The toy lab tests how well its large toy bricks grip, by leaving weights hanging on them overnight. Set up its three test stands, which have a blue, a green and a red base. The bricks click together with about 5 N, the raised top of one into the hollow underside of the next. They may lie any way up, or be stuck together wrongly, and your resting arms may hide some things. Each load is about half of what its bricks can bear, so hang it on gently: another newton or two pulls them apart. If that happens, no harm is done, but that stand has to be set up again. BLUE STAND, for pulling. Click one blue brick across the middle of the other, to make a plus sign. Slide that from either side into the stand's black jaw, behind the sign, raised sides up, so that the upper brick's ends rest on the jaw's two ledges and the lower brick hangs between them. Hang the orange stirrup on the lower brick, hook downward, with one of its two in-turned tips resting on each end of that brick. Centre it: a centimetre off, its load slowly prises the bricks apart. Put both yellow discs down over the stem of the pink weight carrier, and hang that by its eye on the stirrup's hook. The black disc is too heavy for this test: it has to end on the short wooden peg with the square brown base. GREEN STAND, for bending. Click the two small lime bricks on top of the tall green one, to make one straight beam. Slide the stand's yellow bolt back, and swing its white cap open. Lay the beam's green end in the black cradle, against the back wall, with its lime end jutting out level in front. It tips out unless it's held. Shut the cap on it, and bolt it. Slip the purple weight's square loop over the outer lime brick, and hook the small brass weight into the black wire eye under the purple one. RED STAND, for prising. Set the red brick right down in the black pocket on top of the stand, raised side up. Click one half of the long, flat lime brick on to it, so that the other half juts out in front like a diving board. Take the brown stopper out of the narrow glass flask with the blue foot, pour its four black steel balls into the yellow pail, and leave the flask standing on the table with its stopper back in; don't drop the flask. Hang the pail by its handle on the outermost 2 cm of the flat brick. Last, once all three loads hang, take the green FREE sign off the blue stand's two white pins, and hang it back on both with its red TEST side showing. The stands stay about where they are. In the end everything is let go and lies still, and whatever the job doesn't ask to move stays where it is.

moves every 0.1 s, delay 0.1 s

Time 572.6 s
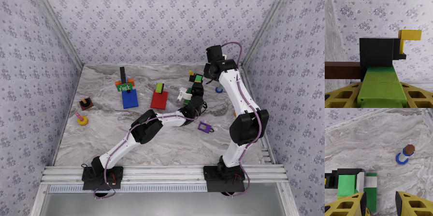C560 R565680407523574563594501465030 L551701411520490598496400491031

R502493501505497503500
R500495502504497503500
R498496503504497503500
R496498503504496503500
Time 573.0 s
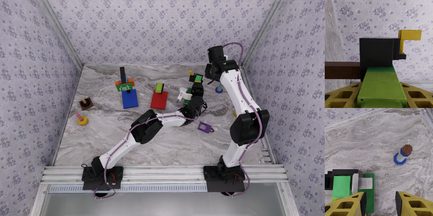C560 R567681407523575562593501464030 L551701411520490598496400491031

R496501504503496502500
R496503504502496502500
R496504505502497502500
R496506506501497502500
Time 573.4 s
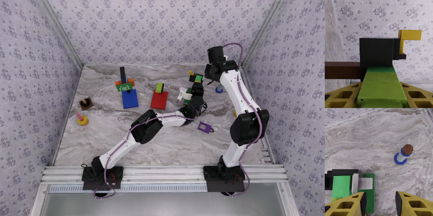C560 R566681408523575562594501465030 L551701411520490598496400491031

R497508507501497502500
R498511509501497502500
R498513510501497502500
R498512509501497502500
R498512509501497502500
R499512510501497502500
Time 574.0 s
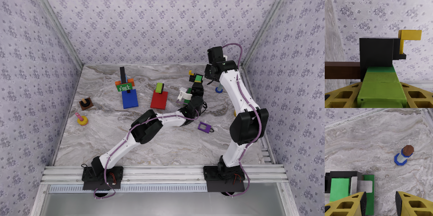C560 R567683409523575562594501465030 L551701411520490598496400491031

R499514511501496502500
R499513510501496502500
R500511509502499501500
R501507510503501501500
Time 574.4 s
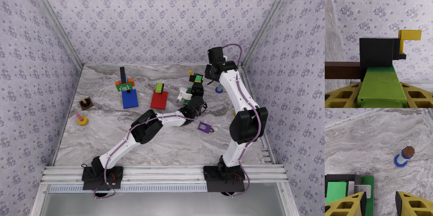C560 R568684410523575562594501465030 L551701411520490598496400491031

R502506509503502501500
R499504507502501500500
R497502504
R494500503501499500500
